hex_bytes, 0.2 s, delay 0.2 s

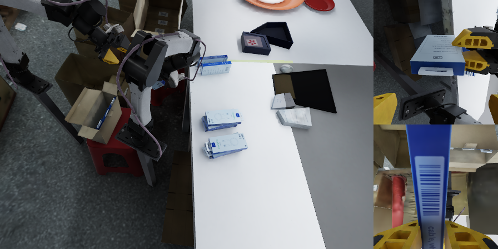R -96 711 632, -74 66 15, -18 1 -98, 17. L -208 641 649, 68 72 -12, 71 -70 -13, 83. Camera 865, 6 87 48, 100 -7 0

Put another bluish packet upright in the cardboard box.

805801803804809801DDC8008008008008008001B8
